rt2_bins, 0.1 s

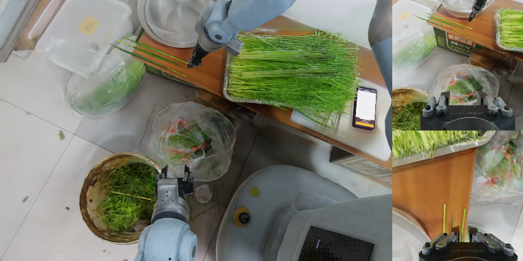R 527 -409 96, 33 7 -94, -7 100 5, 17. L 398 -50 233, 26 -51 -82, -89 -45 0, 49. Camera 311 8 1010, 10 -22 -97, -91 -42 0

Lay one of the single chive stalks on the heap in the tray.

0 137 130 122 129 124 126 215 128 128 128 128 128 128 133
